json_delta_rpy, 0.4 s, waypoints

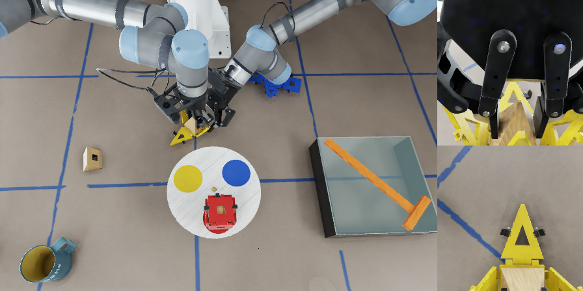R 420 -6 64, 1 0 -100, -77 -64 -1, 37. L 410 6 34, 49 -60 -63, -77 -63 0, 88. Camera 846 8 819, -41 7 -91, 5 100 5

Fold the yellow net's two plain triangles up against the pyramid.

{"right": {"position": {"x": -0.5, "y": 0.1, "z": -0.1}, "grip": 0.00}, "left": {"position": {"x": -0.8, "y": -1.1, "z": 0.0}, "rotation": {"roll": 0.0, "pitch": 0.1, "yaw": 0.0}}}
